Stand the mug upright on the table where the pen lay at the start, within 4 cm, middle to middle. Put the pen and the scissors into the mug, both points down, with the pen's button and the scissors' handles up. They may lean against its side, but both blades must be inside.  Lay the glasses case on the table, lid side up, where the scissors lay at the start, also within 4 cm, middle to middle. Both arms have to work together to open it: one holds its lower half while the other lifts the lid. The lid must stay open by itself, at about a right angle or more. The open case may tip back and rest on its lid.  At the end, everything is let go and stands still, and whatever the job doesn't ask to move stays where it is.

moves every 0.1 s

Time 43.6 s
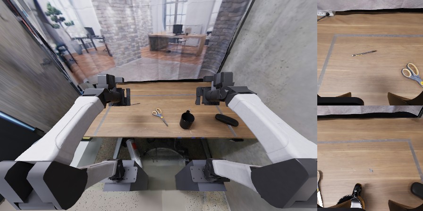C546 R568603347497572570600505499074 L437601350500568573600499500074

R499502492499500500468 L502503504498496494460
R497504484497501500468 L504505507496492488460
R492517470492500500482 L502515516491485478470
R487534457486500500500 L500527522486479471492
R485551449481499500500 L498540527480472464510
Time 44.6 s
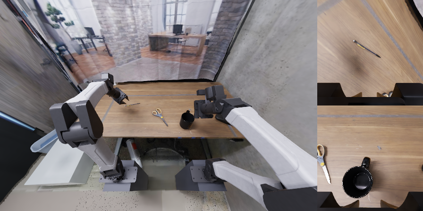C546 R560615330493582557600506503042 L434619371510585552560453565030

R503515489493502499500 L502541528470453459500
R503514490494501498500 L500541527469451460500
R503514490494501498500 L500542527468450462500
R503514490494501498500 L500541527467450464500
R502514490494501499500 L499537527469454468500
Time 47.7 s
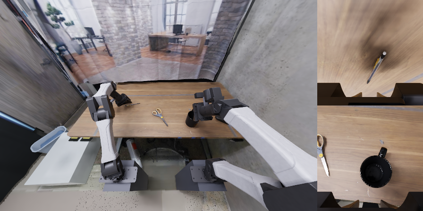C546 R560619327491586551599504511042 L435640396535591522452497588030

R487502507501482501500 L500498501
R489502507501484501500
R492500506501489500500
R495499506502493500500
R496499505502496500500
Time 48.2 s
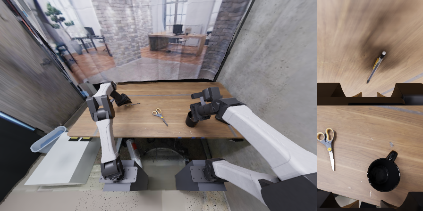C546 R558619328484586548597504524042 L435640396535591522452497588030

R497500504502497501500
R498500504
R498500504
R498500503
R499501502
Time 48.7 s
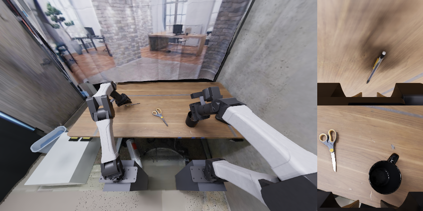C546 R557619329482585549596505526042 L435640396535591522452497588030

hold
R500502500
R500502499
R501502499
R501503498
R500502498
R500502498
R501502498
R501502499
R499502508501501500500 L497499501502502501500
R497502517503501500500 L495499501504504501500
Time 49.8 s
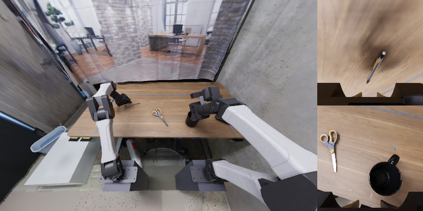C546 R557619330482585550596505527042 L435640396535591522452497588030

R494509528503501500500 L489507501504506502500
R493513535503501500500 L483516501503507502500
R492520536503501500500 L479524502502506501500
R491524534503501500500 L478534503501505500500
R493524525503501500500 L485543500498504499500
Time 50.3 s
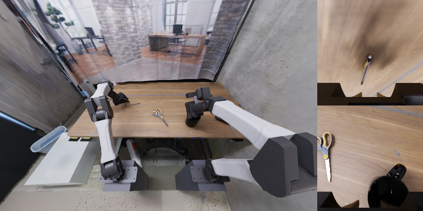C546 R555629340481586548596505528042 L428640398533590528457488590030

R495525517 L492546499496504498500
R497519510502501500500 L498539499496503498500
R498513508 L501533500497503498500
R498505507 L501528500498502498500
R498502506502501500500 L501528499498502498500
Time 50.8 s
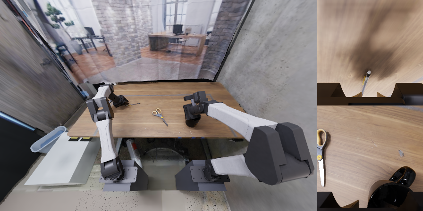C546 R554636343481586548596505528042 L426647398533591526459489590030

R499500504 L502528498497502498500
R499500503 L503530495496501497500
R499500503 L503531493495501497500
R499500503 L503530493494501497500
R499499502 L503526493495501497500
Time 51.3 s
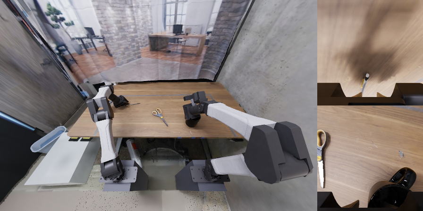C546 R554637343481586548596505527042 L426649399533590527459488590030

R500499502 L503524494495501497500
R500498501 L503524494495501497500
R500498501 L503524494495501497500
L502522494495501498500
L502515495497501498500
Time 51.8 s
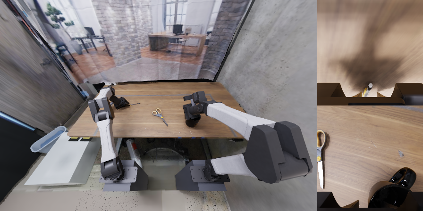C546 R554637343482586548596505527042 L426653398535591524459491591030

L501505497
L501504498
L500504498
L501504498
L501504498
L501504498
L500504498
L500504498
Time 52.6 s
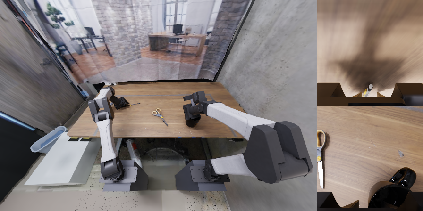C546 R554636343482586549596505527042 L426653398536590525460491591030

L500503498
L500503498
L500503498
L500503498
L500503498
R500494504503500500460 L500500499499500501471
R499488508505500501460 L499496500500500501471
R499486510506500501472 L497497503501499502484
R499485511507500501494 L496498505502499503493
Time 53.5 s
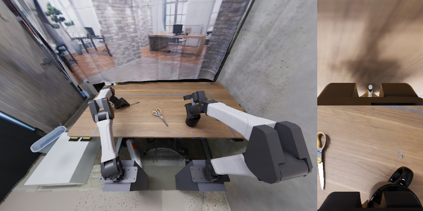C546 R554636344482585549596505526005 L427653396537590522460494592008

R499486510507500501495 L496499504502499503493
R499486509506500501495 L495500504501499503493
R499487507505500501495 L495498503
R500487504504500500495 L496497503
R496482503503500500495 L496478502504500503493
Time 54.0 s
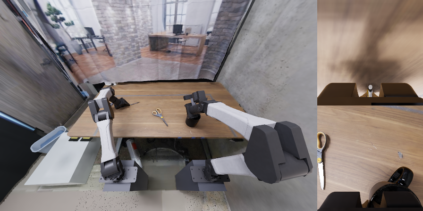C546 R554636344482585549596505526005 L427653396538590522460494591008

R492477502 L496460501506500504493
R476470507504498501495 L496442498511503506493
R463464514507496501495 L496424495515506508493
R444466519508492501495 L496413494524513510493
R430474520507489501495 L495409495533520512493
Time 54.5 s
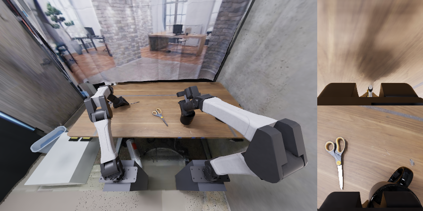C546 R539628344477585547593506535005 L428645391536590523468489594008

R423486516504488501495 L493416489539527515493
R422492512502488500495 L491426486544533517493
R424494511502488500495 L490431485547537520493
R424492512504488500495 L491431485550539523493
R424490514505488500495 L493428487553540527493
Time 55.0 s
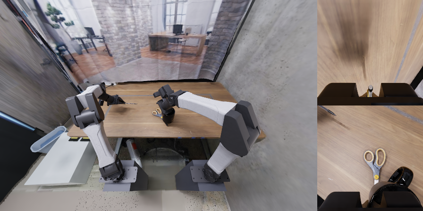C546 R505628346467587538583507555005 L424632379536583542510452587008

R423489514505488500495 L494425486554541530493
R423489515505489501495 L494423486555540533493
R425489515505490502495 L493424486554539536493
R431491515506492503495 L493428483553537538493
R436492515506494503495 L494430482552536540493
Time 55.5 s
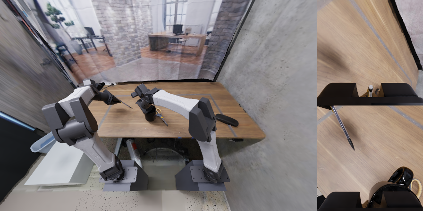C546 R473629350459585533572508569005 L421618370536567565562431537008

R449496513506497503495 L495433480549533541493
R459500513506499503495 L496435480547531541493
R476503511505501502495 L497441483541525535493
R486504511505502502495 L498447486535520530493
R494501511505502502495 L499457492527514522493
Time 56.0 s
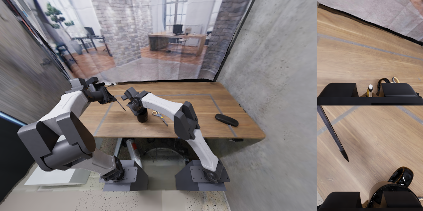C546 R459634350458585531569508572005 L418606363536552577588454489008

R496497512505502502495 L500464495520509515493
R500504510504502500495 L500471499515506509493
R504514506501501497495 L499475501511504506493
R503513506501501497495 L500475501510503505493
R503510506502501498495 L500474501510502504493
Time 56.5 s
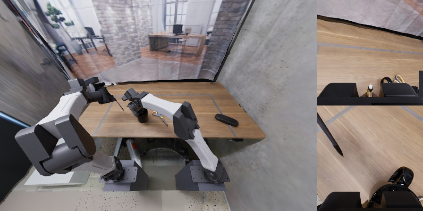C546 R460635350459585531569507572005 L417605363537550578590462481008

R503509507 L501474501510501503493
R503509507 L501474501509501503493
R503509507 L501474500509501503493
R503509507 L501474500509501503493
R503509505 L501474500509501503493
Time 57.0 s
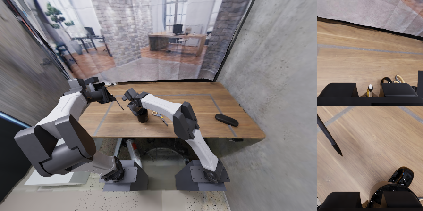C546 R459636351459585533570506571005 L417603363537548579591463480008

R503508503 L501477500508501502493
R503507501 L500485501505501501493
R503507499 L499494501
R504507499498500497495
R504507499
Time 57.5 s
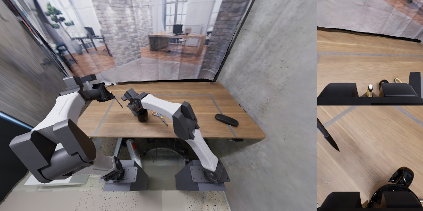C546 R459636352458584534570506571005 L418598363537543582591466476008

R504507499
R503507499
R503506499 L500503501
R503506499 L500504500
R503506499 L500504500
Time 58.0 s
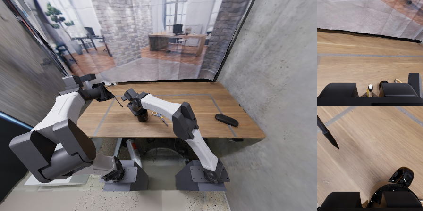C546 R459636352459585534570505572006 L417597364537543582591467476008

R504506498 L500504500
R504506498 L501503500
R503506498 L501502499
R504506498
R503506498
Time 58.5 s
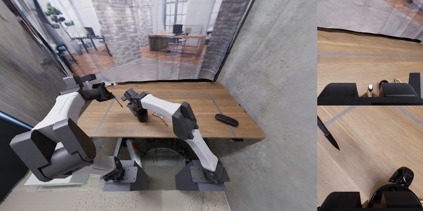C546 R459636352459585534570505572006 L417598364538544582591466476008

R503506498
R503505498
R503505498499500499537
R503505498499500499537
R502504498499500499531
R496489501501500503510
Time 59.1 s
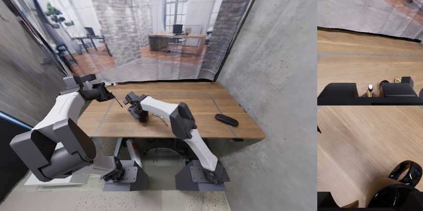C546 R462643351466589531570502571044 L417598363538544582591466476008

R490477502503500507500
R490476502503500507500
R490477502503500507500
R491477501502500507500
R495466499503500507500 L499495501501498501493
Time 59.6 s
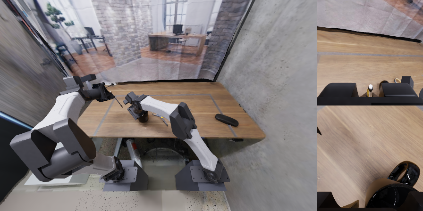C546 R462642351465588531571503571043 L417598363538544582591466476008

R499454497503500506500 L499490502503497502493
R504444494504499506500 L510491503503495502493
R507441491504499505500 L520493504503494501493
R519451491501500502500 L545494505503496501493
R529462493 L560497505503497500493
